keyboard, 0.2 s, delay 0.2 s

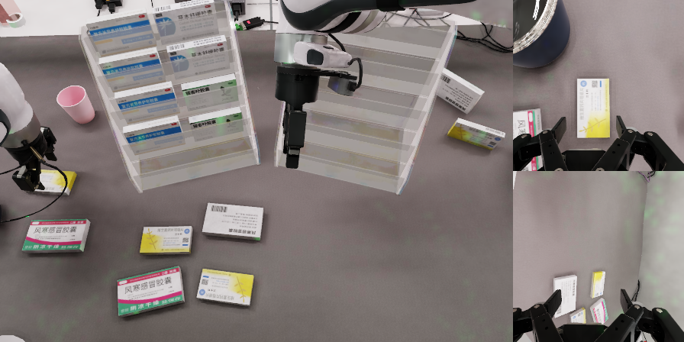R 42 582 371, -9 76 -64, 0 -64 -76, 88. L -538 745 452, -19 98 2, 8 0 100, 79. Camera 799, -3 86 52, 100 4 0

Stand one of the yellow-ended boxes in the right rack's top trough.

L> a1 f9 x1
